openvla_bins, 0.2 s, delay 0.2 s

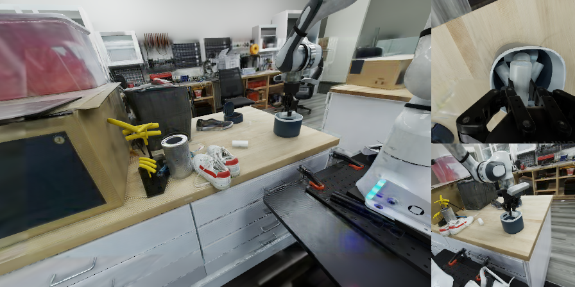R 402 -168 854, 10 88 47, 4 47 -88, 28. Camera 407, -9 -88 -47

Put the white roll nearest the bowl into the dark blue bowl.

129 131 130 128 128 128 0
